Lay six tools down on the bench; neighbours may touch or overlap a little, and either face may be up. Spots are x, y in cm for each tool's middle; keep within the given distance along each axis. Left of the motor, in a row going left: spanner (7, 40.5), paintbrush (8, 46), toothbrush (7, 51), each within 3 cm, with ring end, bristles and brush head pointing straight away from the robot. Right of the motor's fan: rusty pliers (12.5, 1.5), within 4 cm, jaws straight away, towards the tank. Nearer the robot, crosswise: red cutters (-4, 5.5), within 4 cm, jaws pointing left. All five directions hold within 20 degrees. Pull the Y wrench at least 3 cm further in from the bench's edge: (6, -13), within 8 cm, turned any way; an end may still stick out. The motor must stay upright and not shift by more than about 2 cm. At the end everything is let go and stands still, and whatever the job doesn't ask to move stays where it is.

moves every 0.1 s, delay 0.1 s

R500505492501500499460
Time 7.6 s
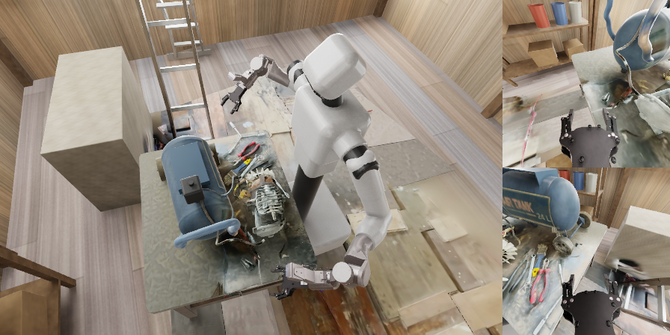C556 R469763516439557445432498574070e585742528 L520766306418557507508498600070e623751363

R501509484501500498460
R503518466502499496467e510491503
R504525453504499495485e511490504
R511531440504496493495
R512531436504496493500
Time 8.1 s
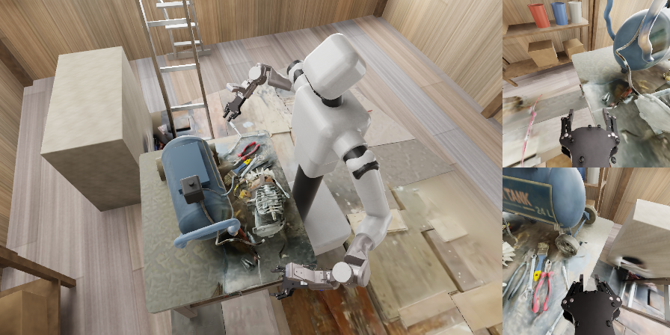C556 R469773500443564449432498573025e587741528 L520766306418557507508498600070e623751363

R514530434503497493500
R515528432503497493500
R519526432504497493500
R521523432504497494500
R523520436504498495500
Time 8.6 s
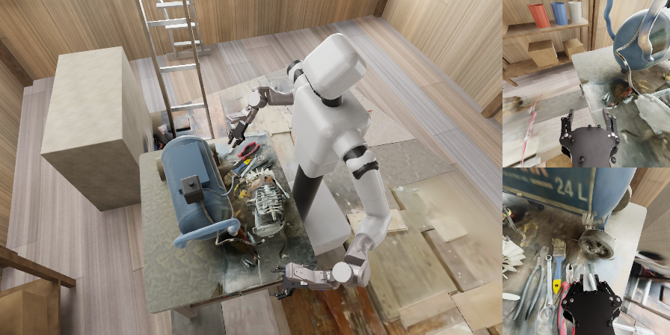C556 R478789469453576455430500572025e586745523 L520766306418557507508498600070e623751363

R524519442504499495500
R519513457502499496500
R513509470501499497500
R505506487
R502502494
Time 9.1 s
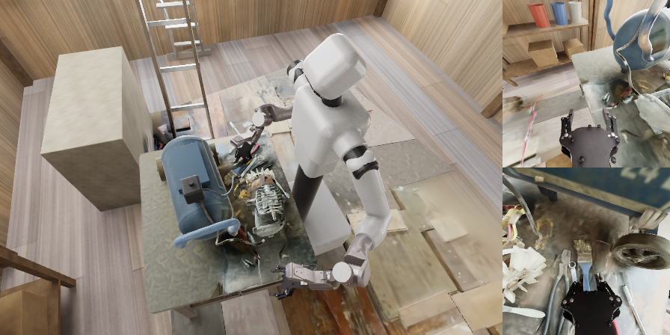C556 R486795450459581458429501571025e584749517 L520766306418557507508498600070e623751363

hold
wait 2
R500507499
R500515499
R500516499500499500500
R501515499
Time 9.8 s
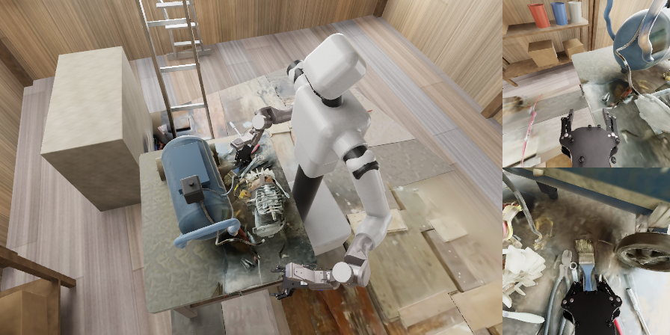C556 R485799450458581458429500571025e584749515 L520766306418557507508498600070e623751363

R501511500
R501508500
R501504500500500499474
R501503500500500499474
R500501499500500500483
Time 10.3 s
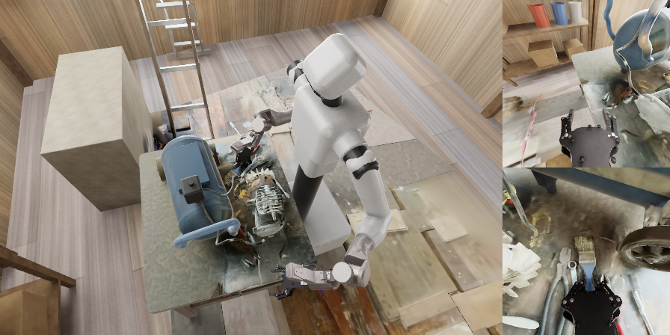C556 R485803450459581458429500571017e584749515 L520766306418557507508498600070e623751363

R501501499500500500483
R501501499500500500483
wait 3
R500494501 L496497507502500501500
R500488501 L492494513504501502500
R500476498495499501490 L484486528507503504500e505497497
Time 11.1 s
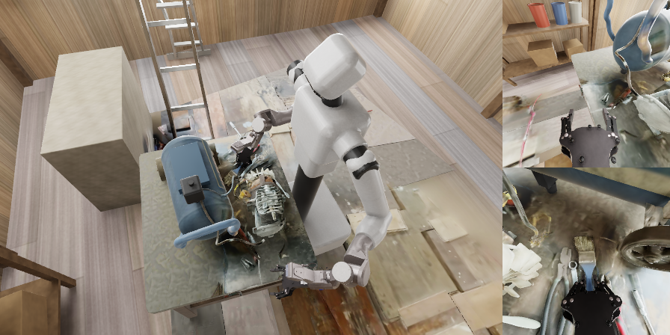C556 R486801450459581459429501571017e585749515 L518765308418556509508495600070e623752363

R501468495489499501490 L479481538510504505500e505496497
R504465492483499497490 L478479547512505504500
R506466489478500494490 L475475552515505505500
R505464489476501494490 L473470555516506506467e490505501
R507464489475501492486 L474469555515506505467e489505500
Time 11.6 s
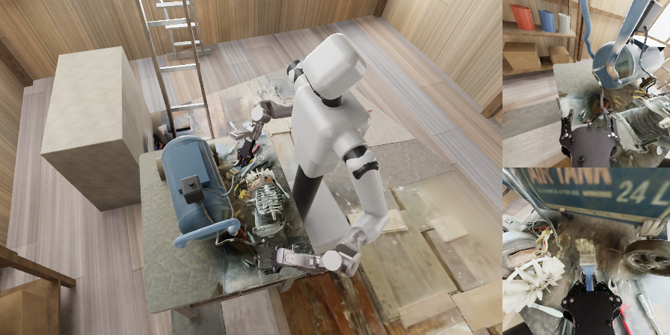C556 R489785444466566433429529564000e587748514 L506753332414543528517472594059e621753364

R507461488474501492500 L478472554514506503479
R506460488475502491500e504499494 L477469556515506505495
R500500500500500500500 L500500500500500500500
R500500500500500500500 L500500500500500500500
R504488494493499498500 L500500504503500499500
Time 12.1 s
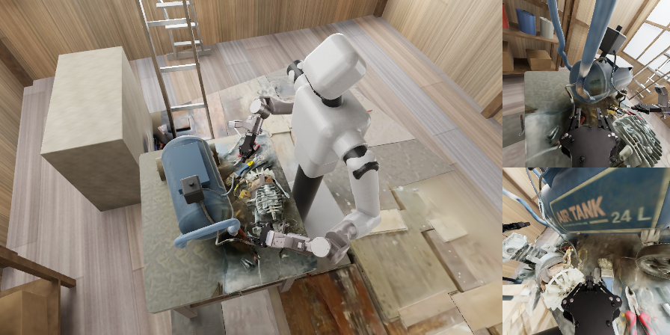C556 R492774439471549418433551554000e589747512 L501746345415537537521460589038e615756366

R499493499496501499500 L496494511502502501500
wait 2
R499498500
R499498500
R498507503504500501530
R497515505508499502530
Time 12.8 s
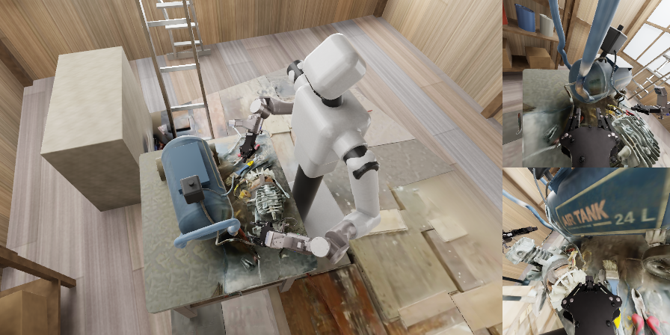C556 R491773439471548417434552554006e589747512 L500745348415535539523458588038e615756366

R495531509516499503523
R493543513522499504506
R495540512523499502500e482503518
R496534511523500500500e478506513
R498521507518499499500
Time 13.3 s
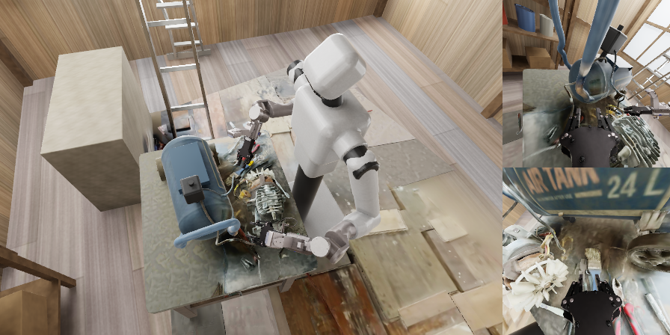C556 R488792446468573440433527569029e584749517 L500745348415535539523458588038e615756366

R499511502511499499500
R498504501505500500500
hold
hold
hold
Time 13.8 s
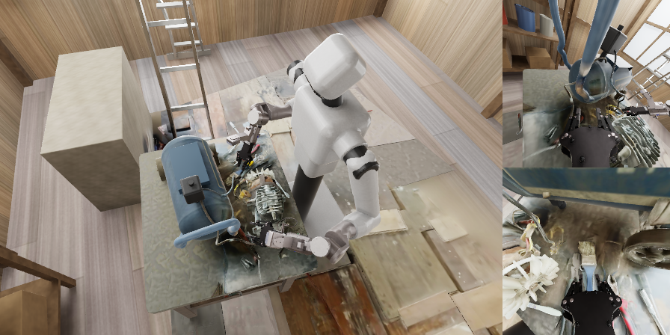C556 R488794446469579447433522571029e579750518 L500745348415535539523458588038e615756366

R499507502
R499513502501499500500
R501514502
R502512500500499500500
R503509500
R503508500
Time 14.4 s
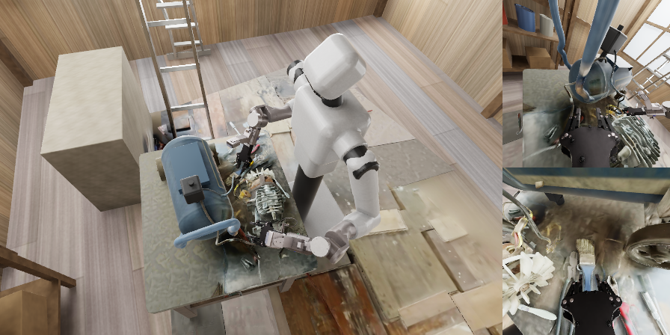C556 R488800447470579447432521570029e579750518 L500745348415535539523458588038e615756366

R502505500500499500470
R502503500500499500471
R502501500500500500482
R502501500500500500484
R502501500500500500484
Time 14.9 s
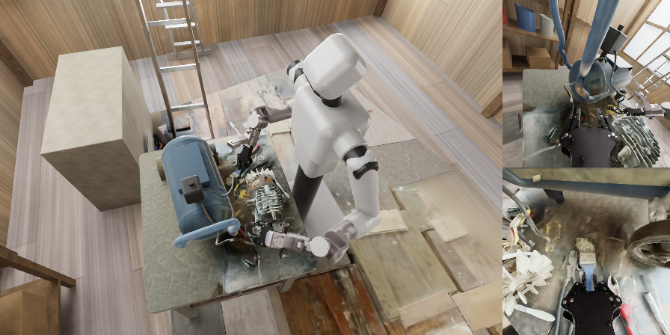C556 R488801447470579446431521570016e580750519 L500745348415535539523458588038e615756366

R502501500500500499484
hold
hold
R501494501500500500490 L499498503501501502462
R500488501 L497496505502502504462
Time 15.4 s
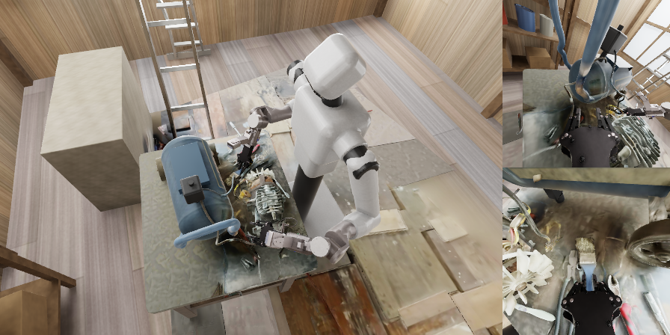C556 R489800447470579447432521570016e581750518 L500744348415535539524458588025e615756366

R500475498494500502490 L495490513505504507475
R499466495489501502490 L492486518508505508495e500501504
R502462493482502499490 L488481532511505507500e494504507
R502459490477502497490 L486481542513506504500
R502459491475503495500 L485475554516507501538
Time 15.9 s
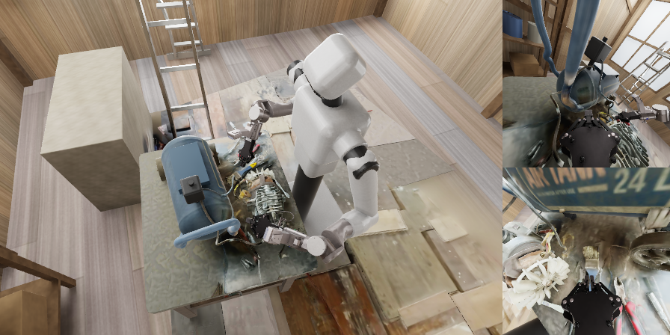C556 R491784443472564429433540563000e585748517 L495737361416519550535449578000e613757368

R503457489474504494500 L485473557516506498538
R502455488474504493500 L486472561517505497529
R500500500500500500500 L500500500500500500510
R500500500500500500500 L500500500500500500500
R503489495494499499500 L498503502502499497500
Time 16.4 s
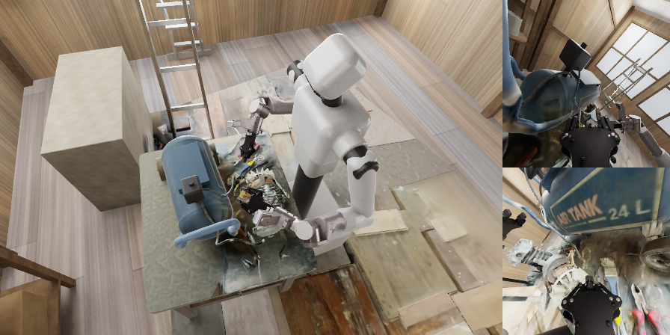C556 R493773439475546415438559551000e589748512 L491731374418514555536437569037e610758368

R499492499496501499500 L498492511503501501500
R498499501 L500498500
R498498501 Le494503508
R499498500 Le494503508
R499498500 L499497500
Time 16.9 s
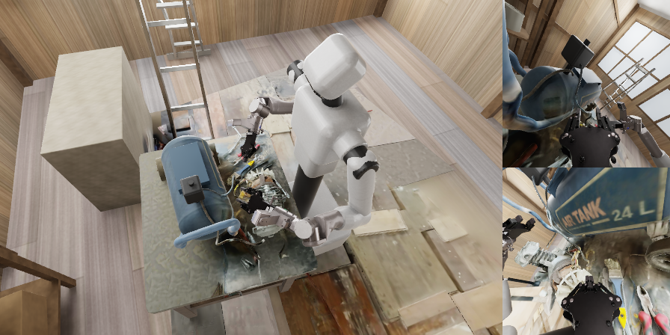C556 R493771438475544414439562550000e589748511 L491729377419512557537436567037e608759370

R499498500
hold
hold
hold
hold
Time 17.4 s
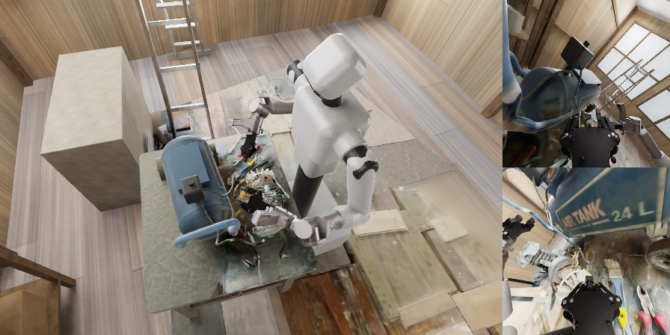C556 R493771438474544414439562550000e589748512 L491729377418511557537436567037e608759371

hold
hold
R499506502503500502526
R498512503506499503526
R498525506512499504520
R497535509516499505505
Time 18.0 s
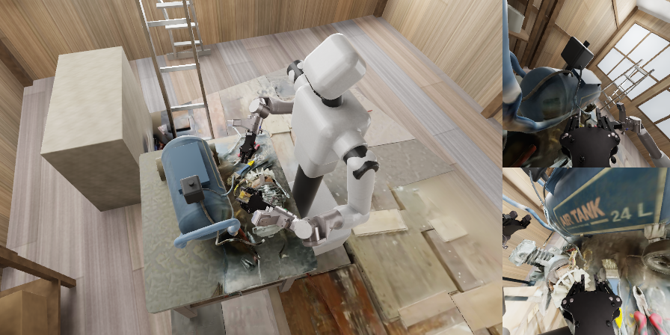C556 R491775440472550418436554555025e588748514 L491729377418511557537436567037e607759372

R498540511520498505500e490497522
R498542512524498504500e486499522
R500535511522497502500
R499526508519498501500
R498517506514499501500
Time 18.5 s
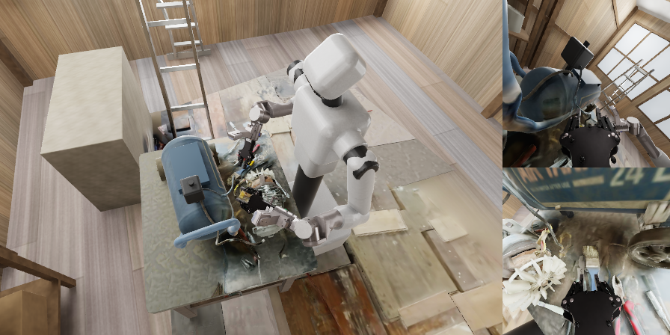C556 R489793446469575441432526569025e583748520 L491729377418511557537436567037e607759372

R500510502509499500500
R500506502505500500500
R500503500
R501502501
R501502501
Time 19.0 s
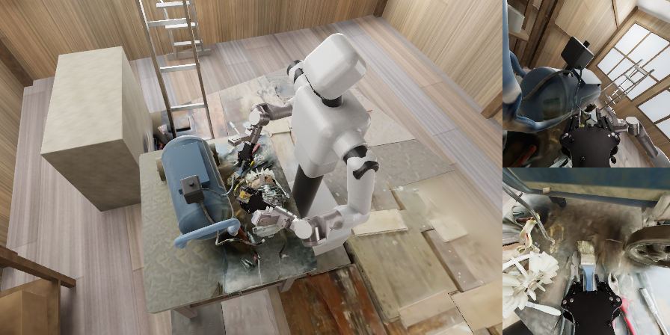C556 R489796447469579447432520570025e580749520 L491729377418511557537436567037e607759372

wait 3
R500508501499499499500
R500513502498499498500
R501515503
R501512501499500498500
R502509499
R501506499
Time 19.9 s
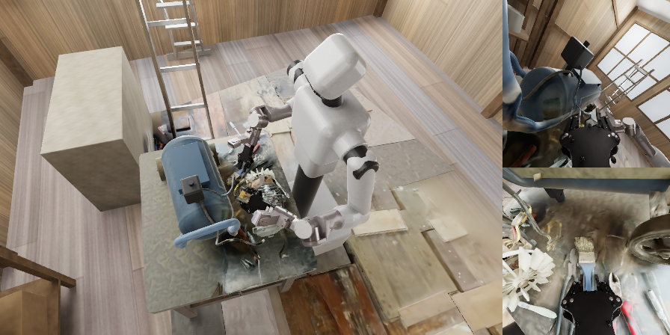C556 R490802447472579445432524569025e580749521 L491729377418511557537436567037e607759372

R500502499
R501502500
R501502500
R501502500
R501502500
R501502500
R501502500
R501502500
R501502500
R501502500
R501502500
R501502500
R501502501
R501503501
R501504501
R501504501
R502504501
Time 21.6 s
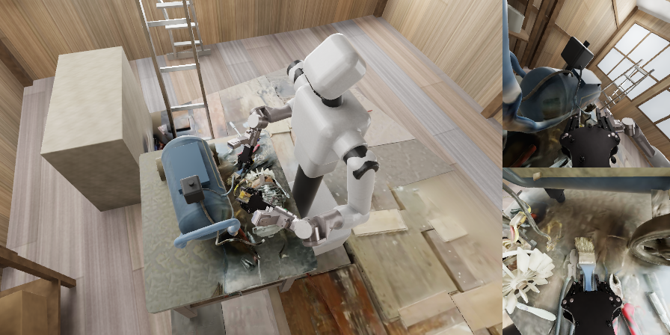C556 R489802447471578444432524569025e580749520 L491729377418511557537436567037e607759372

R502504501
R502504501
R502504501
R502504501
R502504501
R502504501
R502504501
R502504501
R502504501
R502504501
R502504501
R502504501500499499474
R502504501500499499474
R502503501501500499481
R502503502501500499481
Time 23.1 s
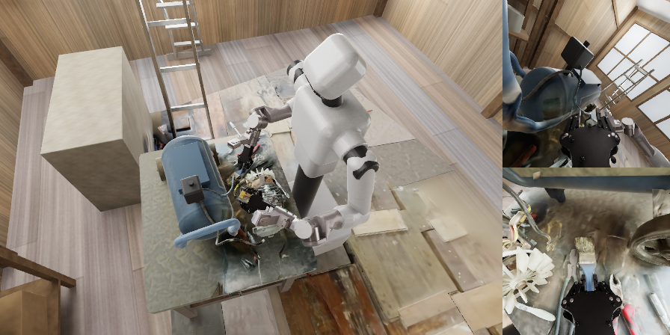C556 R489802446471578444431524569019e580749521 L491729377418511557537436567037e607759372

R502502501500500499481
R502502501
R502503502
R502503501
R502502501
R502502501
R502502501
R502502501
R502502501
R502502501
R502502501
R502502501
R502502501
R502500501
R502498501
R502496501
R501494501
R500493500
R499492499
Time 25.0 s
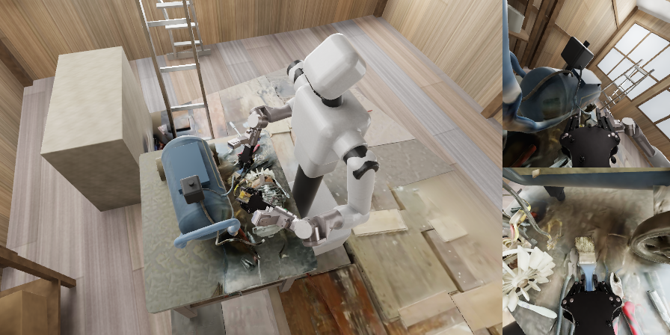C556 R490802447473579445432525569019e580749521 L491729377418511557537436567037e607759372

R498493499
R498494499
R498495499
R498495499
R498495499
R498495499
R498497500
